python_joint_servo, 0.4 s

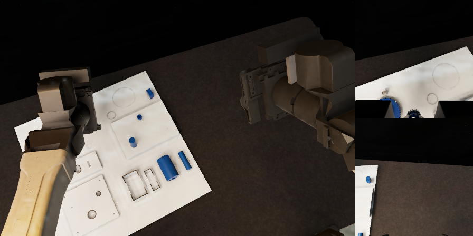R joints 1 71 70 -41 1 0, 333 -248 220, 74 0 -67, 0 -100 1, 73. L joints -17 116 90 -21 0 1, 493 97 83, 65 -21 -73, -31 -95 0, 12. Camera 162 16 756, 34 -16 -93, -40 -92 1
right.servo_j([0.012, 1.240, 1.230, -0.718, 0.015, -0.001])
right.gripper.move(0.073)
left.servo_j([-0.300, 2.023, 1.570, -0.364, 0.007, 0.010])
left.gripper.move(0.012)

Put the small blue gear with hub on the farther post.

left.servo_j([-0.206, 2.032, 1.531, -0.211, 0.015, 0.029])
left.gripper.move(0.000)
